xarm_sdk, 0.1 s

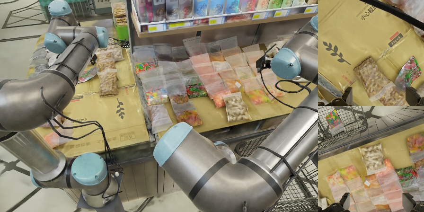R 374 -360 419, 49 0 -87, 1 100 1, 88. L 517 465 311, 29 1 -96, 36 93 12, 87. Camera -319 22 924, 67 6 -74, 9 -100 1
right.set_servo_cartesian([374.1, -359.8, 419.0, 179.4, 29.6, 179.1])
right.set_gripper_position(850)
left.set_servo_cartesian([516.9, 464.9, 310.6, 172.8, 15.5, 156.8])
left.set_gripper_position(843)

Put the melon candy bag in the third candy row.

left.set_servo_cartesian([594.7, 519.7, 255.1, 173.3, 9.2, 145.4])
left.set_gripper_position(850)
